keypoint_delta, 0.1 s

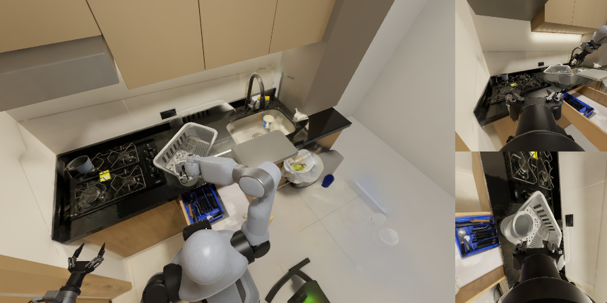R -215 975 674, -24 73 64, -21 -68 70, 53. L -594 950 207, -4 26 96, 100 3 3, 90. Camera 1185, 0 80 61, 100 0 0

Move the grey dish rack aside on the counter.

R504506495510487523495488503
